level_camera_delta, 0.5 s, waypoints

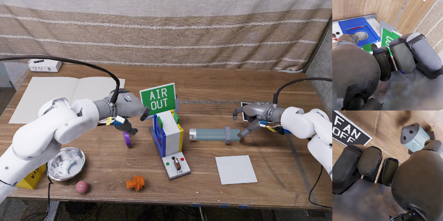R 298 746 578, -36 93 0, -4 -2 -100, 70, tips -21 -126 239, -21 -204 239, 4 -138 136, 28 -137 128, 36 -151 114. L -80 601 472, -3 98 20, 42 -17 89, 31, tips -55 148 221, -53 187 222, -24 140 124, -1 144 121, 16 150 113. Camera 824, 1 75 66, 100 -1 0

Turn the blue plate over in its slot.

R500500500500500500503t500500500i500500500 L556510523516558535498t500501500i500499500l500500500
